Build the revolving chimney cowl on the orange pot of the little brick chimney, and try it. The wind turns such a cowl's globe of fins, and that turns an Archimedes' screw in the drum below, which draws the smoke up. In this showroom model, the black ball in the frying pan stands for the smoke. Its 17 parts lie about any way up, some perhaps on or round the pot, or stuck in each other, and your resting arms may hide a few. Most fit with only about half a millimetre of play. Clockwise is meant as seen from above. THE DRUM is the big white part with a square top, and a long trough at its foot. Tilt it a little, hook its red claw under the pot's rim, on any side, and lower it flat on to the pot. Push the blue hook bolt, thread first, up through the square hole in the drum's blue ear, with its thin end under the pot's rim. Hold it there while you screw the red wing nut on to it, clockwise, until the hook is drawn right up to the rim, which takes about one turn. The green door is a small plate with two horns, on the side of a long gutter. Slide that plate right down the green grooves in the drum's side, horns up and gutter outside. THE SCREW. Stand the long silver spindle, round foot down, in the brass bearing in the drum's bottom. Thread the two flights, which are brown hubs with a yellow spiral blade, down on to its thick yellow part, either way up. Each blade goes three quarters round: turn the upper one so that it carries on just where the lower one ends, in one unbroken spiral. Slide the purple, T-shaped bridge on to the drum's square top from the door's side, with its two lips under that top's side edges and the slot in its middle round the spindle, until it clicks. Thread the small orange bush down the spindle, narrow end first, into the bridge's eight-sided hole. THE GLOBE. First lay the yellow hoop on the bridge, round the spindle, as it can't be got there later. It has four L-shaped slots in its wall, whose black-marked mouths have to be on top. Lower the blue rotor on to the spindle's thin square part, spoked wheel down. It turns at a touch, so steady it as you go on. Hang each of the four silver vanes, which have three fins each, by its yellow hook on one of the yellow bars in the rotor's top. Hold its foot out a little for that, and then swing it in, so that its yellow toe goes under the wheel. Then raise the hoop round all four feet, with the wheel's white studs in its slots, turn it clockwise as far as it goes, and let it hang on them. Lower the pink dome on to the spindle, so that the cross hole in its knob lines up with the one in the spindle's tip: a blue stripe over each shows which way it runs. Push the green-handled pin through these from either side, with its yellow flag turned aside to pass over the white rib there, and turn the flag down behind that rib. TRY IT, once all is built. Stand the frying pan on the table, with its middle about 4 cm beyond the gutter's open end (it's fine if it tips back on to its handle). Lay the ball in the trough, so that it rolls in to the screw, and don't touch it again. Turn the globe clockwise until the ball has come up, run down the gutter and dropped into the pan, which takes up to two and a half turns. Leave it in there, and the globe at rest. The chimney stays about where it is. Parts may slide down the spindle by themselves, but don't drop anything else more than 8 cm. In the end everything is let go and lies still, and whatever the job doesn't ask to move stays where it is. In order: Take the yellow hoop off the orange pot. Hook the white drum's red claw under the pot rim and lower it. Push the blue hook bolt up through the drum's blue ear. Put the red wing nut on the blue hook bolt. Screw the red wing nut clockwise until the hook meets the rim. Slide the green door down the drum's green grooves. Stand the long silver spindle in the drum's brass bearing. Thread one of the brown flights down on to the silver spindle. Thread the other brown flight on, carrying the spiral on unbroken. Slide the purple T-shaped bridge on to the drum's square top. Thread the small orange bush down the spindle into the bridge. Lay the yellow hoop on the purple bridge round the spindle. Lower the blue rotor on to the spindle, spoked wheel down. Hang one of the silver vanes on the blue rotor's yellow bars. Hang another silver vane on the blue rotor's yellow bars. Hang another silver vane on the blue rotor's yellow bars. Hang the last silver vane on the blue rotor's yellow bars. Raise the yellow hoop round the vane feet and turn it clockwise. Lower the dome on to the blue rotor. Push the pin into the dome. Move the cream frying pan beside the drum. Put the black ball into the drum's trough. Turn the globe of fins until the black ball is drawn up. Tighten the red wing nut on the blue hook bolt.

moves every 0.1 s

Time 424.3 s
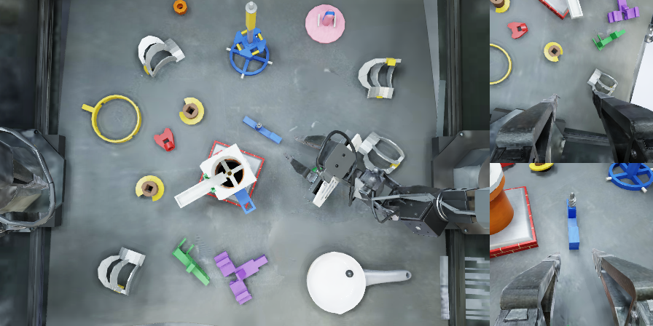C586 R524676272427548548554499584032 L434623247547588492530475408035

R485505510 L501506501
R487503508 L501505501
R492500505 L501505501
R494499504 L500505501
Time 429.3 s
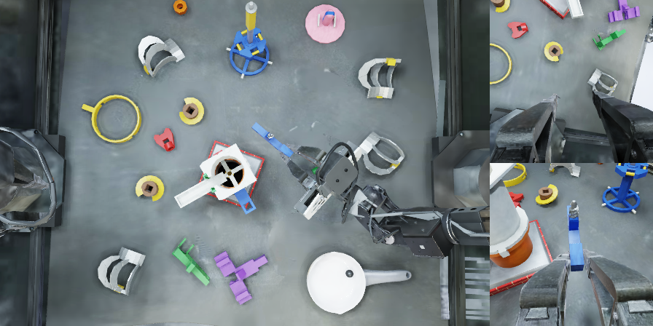C586 R519662267430540559565502576013 L434623247547588492530475408035

R500485451497516506490 L501504501
R500495446496516503490 L500505501
R500504444496515499490 L501505501
R500509444496513497490 L501505501
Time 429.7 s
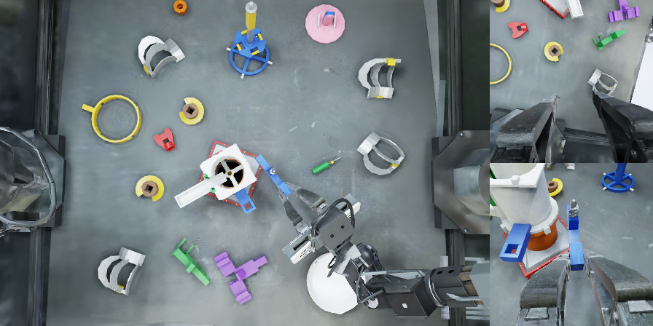C586 R519662252440541569577505563013 L434623247547588492530475408035

R496512449496510497490 L500505501
R492513454496508497490 L501505501
R486513463496506497490 L501504501
R484511469496504498490 L501505501
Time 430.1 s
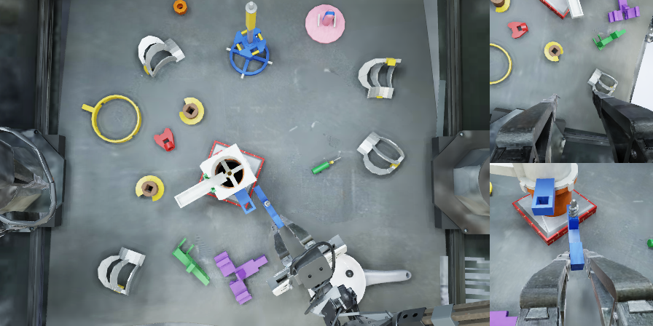C586 R517669236452546574584502554013 L434623247547588492530475408035

R484508474497502499490 L500506501
R485507476497501500490 L501505501
R490500484 L500505501
R494494490 L500505501
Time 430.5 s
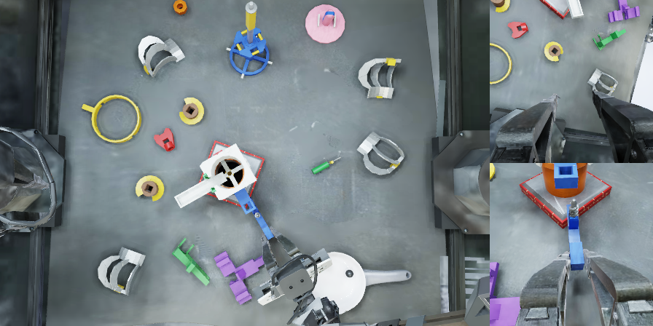C586 R512675230456550575586500551013 L434623247547588492530475408035

R497490495 L501505501
R498490495 L501505501
R497490494 L501505501
R497490495 L501505501
R497490495 L501505501
R498490496 L500505500
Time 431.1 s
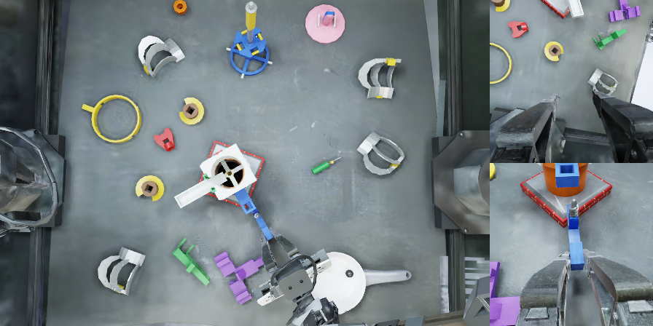C586 R512675230456550575586500550013 L434623247546588492531476408035

R497490495 L501504501
R497490495 L500502500
R498490496 L500503500
R497490495
R498490496
R498490496
R498490496
R498490496
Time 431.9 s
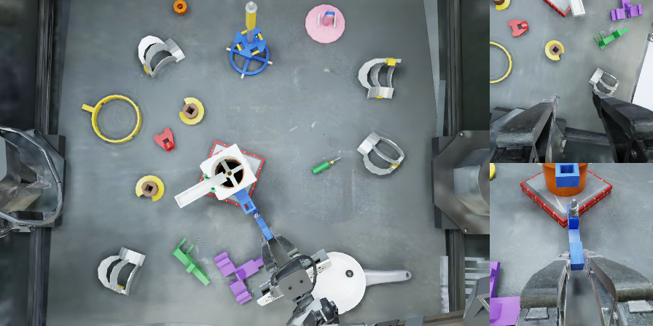C586 R512675230456550575586500550013 L434624247546589492531476408035

R498490496
R498490496
R498490495
R498490496
R498490496
R498490496
R497490495
R498490496
R497490495
R494488500498499502490
R490487503496499502490
R487487506495500502490
R486485508494500502490
